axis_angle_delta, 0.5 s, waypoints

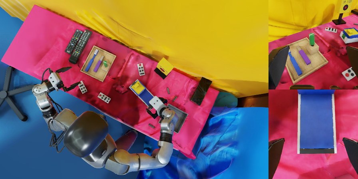R 302 -115 58, 7 59 -80, 99 -15 -3, 82. L 156 282 193, 90 -35 -26, -36 -93 0, 82. Camera 184 -74 1131, 11 8 -99, 62 -78 0

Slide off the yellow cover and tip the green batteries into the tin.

right position: 0.3 0.0 0.3; rotation: 0.34 -0.86 -0.37 0.5
left position: 8.6 -9.7 0.8; rotation: -0.43 -0.27 -0.86 32.1
